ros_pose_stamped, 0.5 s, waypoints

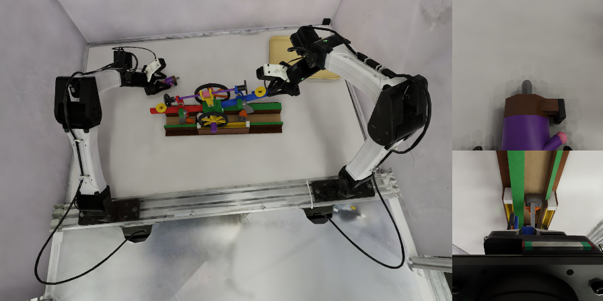R 323 -177 168, 2 62 -79, -100 3 0, 14. L 515 207 14, 25 -77 -58, -95 -30 0, 52. Camera -145 5 885, 36 -2 -93, -9 -100 -2
right_pose: {position: {x: 0.3231, y: -0.1768, z: 0.1677}, orientation: {x: -0.658, y: 0.678, z: 0.228, w: 0.233}}
right_gripper: {position: 0.0139}
left_pose: {position: {x: 0.5149, y: 0.2074, z: 0.0144}, orientation: {x: 0.718, y: -0.525, z: 0.370, w: 0.269}}
left_gripper: {position: 0.0515}

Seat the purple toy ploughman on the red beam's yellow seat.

right_pose: {position: {x: 0.3233, y: -0.1787, z: 0.1675}, orientation: {x: -0.659, y: 0.681, z: 0.220, w: 0.230}}
right_gripper: {position: 0.0084}
left_pose: {position: {x: 0.5147, y: 0.2074, z: 0.0143}, orientation: {x: 0.718, y: -0.525, z: 0.370, w: 0.269}}
left_gripper: {position: 0.0518}
